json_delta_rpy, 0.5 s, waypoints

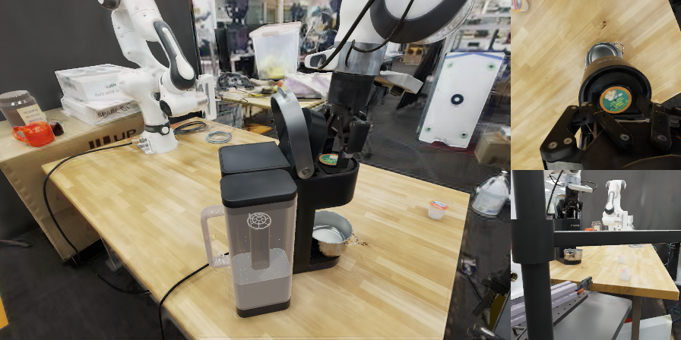R 527 172 283, 3 10 -99, -88 47 3, 68. Camera 259 589 527, 69 -53 -50, -62 -78 -3

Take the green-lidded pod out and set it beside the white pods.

{"arm": {"position": {"x": 5.5, "y": 5.9, "z": -0.1}, "rotation": {"roll": 0.2, "pitch": -1.5, "yaw": 0.0}}}
